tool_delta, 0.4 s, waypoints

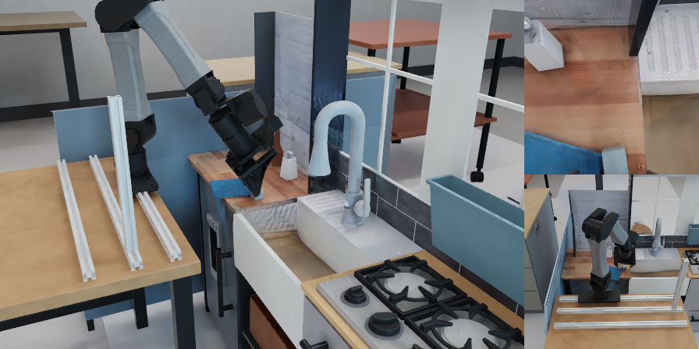R -30 502 1130, 51 83 22, 38 1 -93, 66. Camera 534, 0 38 92, 100 0 0

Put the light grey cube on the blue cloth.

R509504515502497495501
